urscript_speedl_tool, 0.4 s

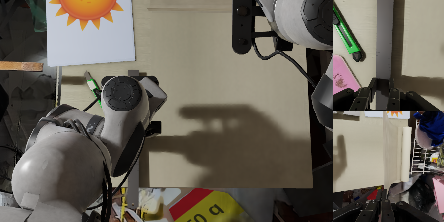R 188 872 382, 1 91 41, 0 -41 91, 3. L -79 1272 241, 0 100 -2, 100 0 1, 25. Camera 1309, 0 97 23, 100 0 0

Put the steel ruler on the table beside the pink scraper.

speedl(in_tool([0.000, 0.000, 0.000, 0.00, 0.00, 0.00]), a=5) # right
rq_move(255) # right
speedl(in_tool([-0.001, 0.000, 0.026, 0.01, -0.01, -0.01]), a=5) # left
rq_move(255) # left
